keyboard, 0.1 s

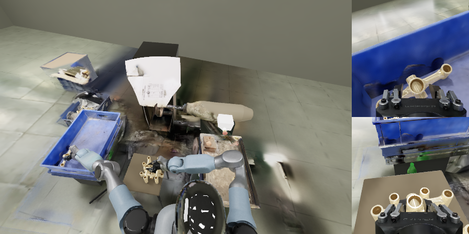R -182 1091 460, -71 66 23, 31 1 95, 34. L -861 1139 566, -80 54 26, 44 23 87, 54. Camera 1656, 3 74 67, 100 -3 0

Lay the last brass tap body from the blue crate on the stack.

R> x34 L> a1 f1 x40
